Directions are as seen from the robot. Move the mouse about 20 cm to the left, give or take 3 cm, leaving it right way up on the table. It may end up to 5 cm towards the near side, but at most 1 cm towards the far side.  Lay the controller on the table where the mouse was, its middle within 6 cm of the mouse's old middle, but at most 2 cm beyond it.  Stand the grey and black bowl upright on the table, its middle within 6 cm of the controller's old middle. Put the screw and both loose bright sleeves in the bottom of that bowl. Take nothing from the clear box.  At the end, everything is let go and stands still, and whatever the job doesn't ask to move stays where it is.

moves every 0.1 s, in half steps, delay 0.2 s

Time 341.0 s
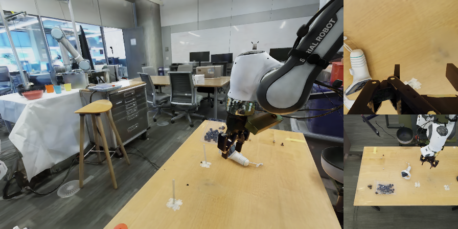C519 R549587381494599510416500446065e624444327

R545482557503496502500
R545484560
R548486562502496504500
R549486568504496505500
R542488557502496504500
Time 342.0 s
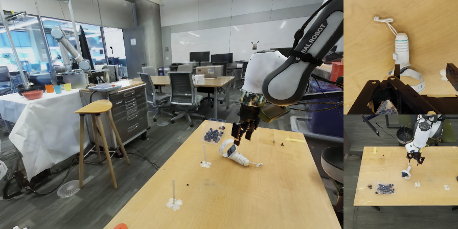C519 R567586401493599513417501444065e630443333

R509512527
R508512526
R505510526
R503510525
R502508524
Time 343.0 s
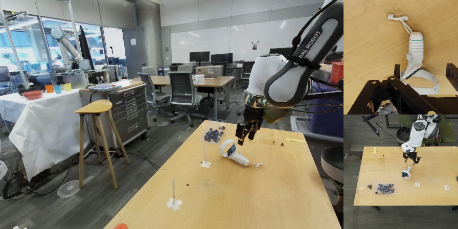C519 R573589406492599514417501444065e631444336

R489502514
R489502514
R491502511
R494502508
R498500503
hold
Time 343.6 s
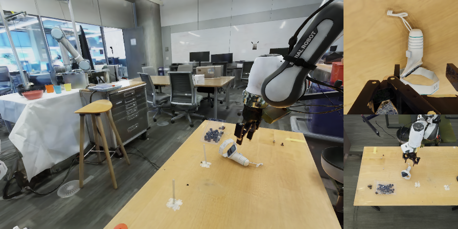C519 R572589408491599514418500443065e630445336

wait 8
R499528502
R497558508
R496558509
R491574516
R486580522
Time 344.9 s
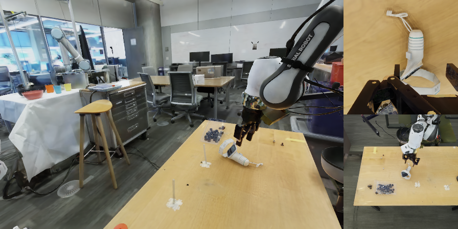C519 R572592408491599513418500443065e628446338

R483582522503498502500
R483582522
R484572521
R484562521
R487546517
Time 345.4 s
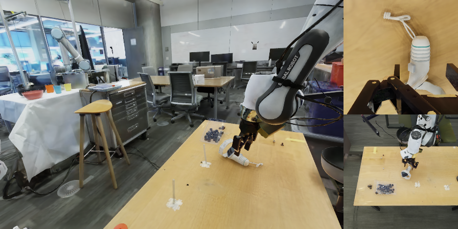C519 R571605409491599513418500443065e623454344

R488534516
R490522513
R491514511
R493510510
R494508508
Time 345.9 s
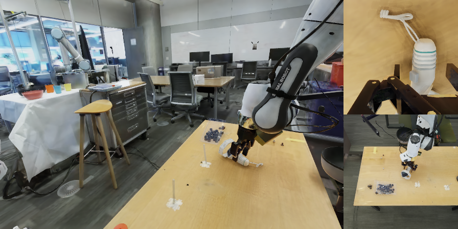C519 R570611410491599513418500443065e619459348

R494508508
R495508506
R496508505502498501460
R498506503502498501460
R498504503500498500460
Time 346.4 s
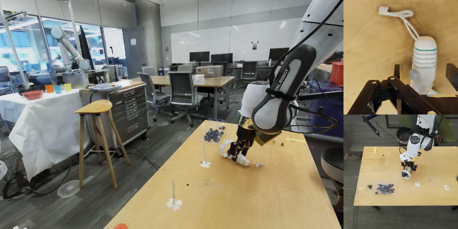C519 R569612411491599514418500443064e619460349

R499500502500500500460
R499498502500500500460
R500498500500500500464
R500498500500500500464
R500498500500500500464
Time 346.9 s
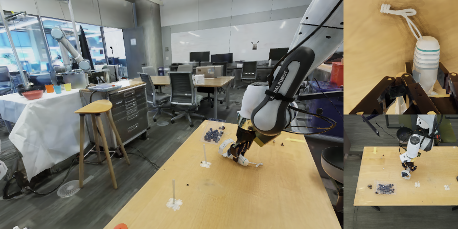C519 R569613412490599514418500442036e619460349

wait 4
R500488497
R498476496
R498456493
R497436490
R501440488
R506454482
R513470480
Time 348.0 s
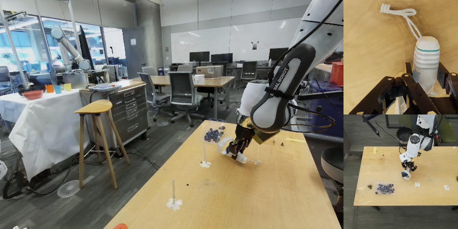C519 R567609413489598515418500442036e619459349

R516482479
R516488479
R515488481
R512488484
R510488490
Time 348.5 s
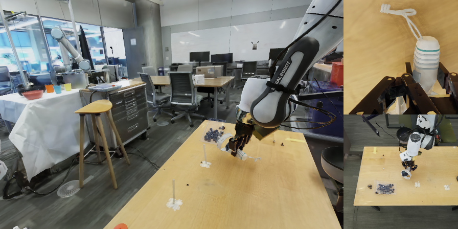C519 R567606412489598515419500442036e621457347

R506490495
R504496501
hold
R500504503
R498504503
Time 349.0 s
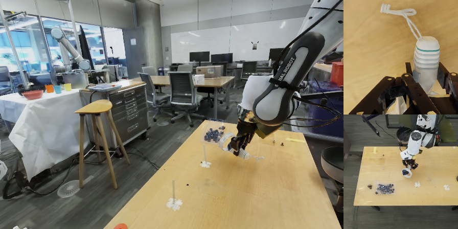C519 R569604410490599514419500442036e622454345

R496504502
R496504502
R496504502
R498504503
R498504503
R498504503
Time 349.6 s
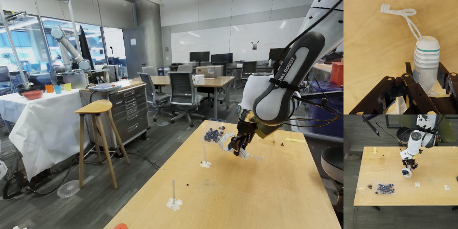C519 R569604410490599514418500442036e622454345

R477502480
R459500458
R450500450
R442498438
R444496435
R444494432
R462494448
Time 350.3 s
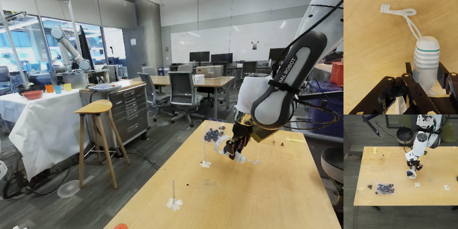C519 R562604404490598514418500442036e619454341

R462492448
R460492447
R452490441
R459490451
R455488450
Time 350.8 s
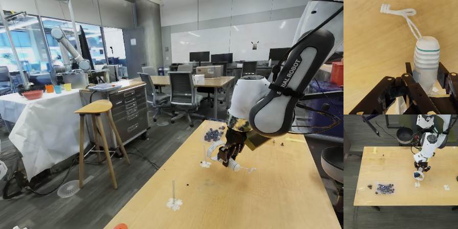C519 R551604391490598514418500442036e613454334

R452486448
R445486443
R454488455
R452488454
R451490452
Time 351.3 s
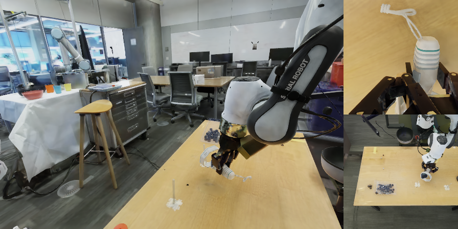C519 R541603379490598514418499442036e610454327

R443490446
R453492456
R450502454
R448510456
R447516457
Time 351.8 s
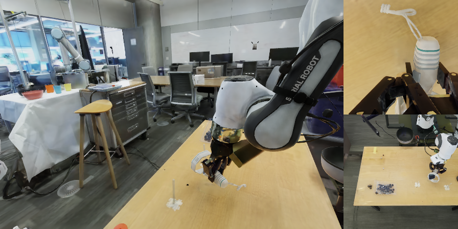C519 R532600367489599513418499443036e607454320

R457516470
R468530483
R479538494
R484544501
R483542502
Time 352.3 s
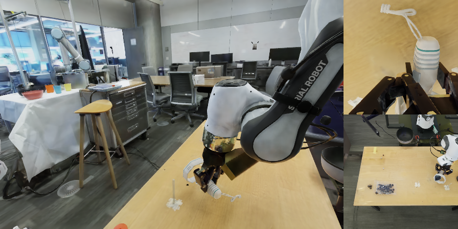C519 R524602358490599513418499443036e604457316

R483532502
R482528504
R485524503
R486526505
R486522505
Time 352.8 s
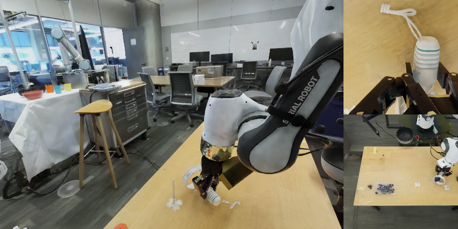C519 R524608358492599513418501443036e601461316

R486520505
R485518503
R485516503
R486514502
R486514502
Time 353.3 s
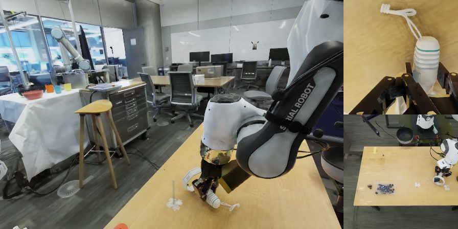C519 R524610358492599514418502443036e599462316

R486512502
R486510502
R487510500
R487508500
R490508500
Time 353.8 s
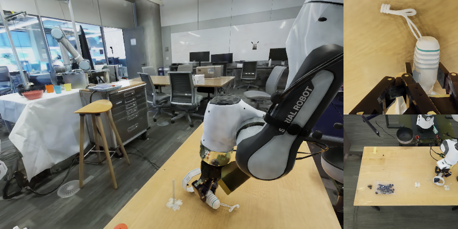C519 R523611358492599514418502443036e598463316

R494506501
R496504502
hold
hold
hold
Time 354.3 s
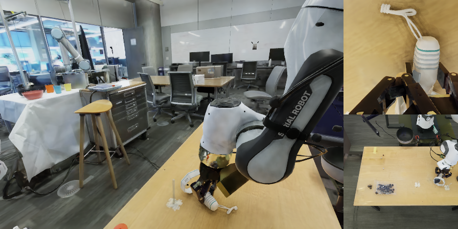C519 R522613358490598514418500442036e598464316

hold
hold
hold
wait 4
R503498500500500500526
R503498500500500500526
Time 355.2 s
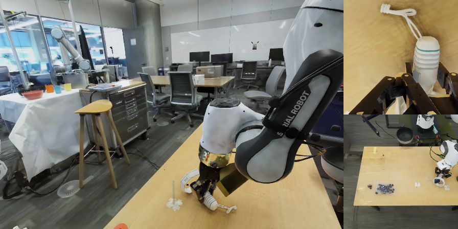C519 R522613358490598514418500442036e598464317

R503498500500500500526
R503498500500500500519
R503498500500500500510
hold
hold
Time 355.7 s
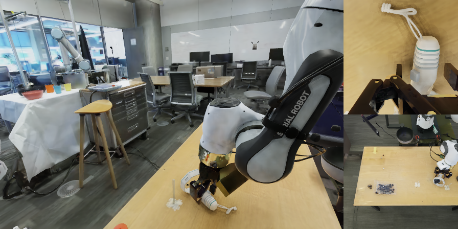C519 R522613358490598514418500442060e598464317

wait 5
R504500498
R508456493500504500500
R513412487500506500500
R529370485500512497500
R550346480499516494500
R590356488496526492500
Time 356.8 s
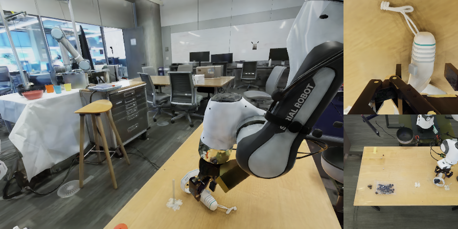C519 R521607358489598515417499444061e601461316

R622374495496532489500
R633418504496534489484
R630450508494532491484
R620474508494528491486
R589486505496520492500
